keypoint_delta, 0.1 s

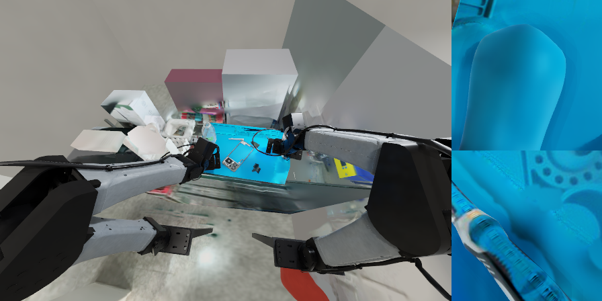R 238 535 311, 7 93 36, 96 3 -26, 98. L -119 535 273, -2 82 57, 100 -2 6, 98. Camera 550, -4 86 52, 100 4 0

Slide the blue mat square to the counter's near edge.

R469494508473491493475511508 L508488500538483488540516505
